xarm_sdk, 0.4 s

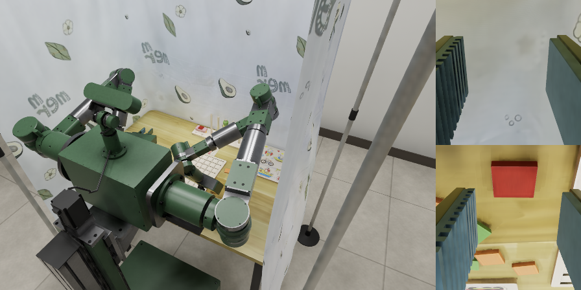R 298 -142 53, 50 -6 -86, 11 99 -1, 34. L 426 278 110, 92 28 -27, -29 96 0, 33. Camera -395 -529 997, 66 34 -67, 46 -89 0
right.set_servo_cartesian([297.9, -142.1, 53.4, -179.6, 30.6, 173.9])
right.set_gripper_position(334)
left.set_servo_cartesian([425.5, 278.5, 110.5, -179.4, 74.2, -162.3])
left.set_gripper_position(325)

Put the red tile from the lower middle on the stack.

right.set_servo_cartesian([300.9, -145.5, 37.3, -179.5, 30.4, 174.0])
right.set_gripper_position(326)
left.set_servo_cartesian([425.5, 278.2, 110.5, -179.2, 74.2, -162.1])
left.set_gripper_position(312)
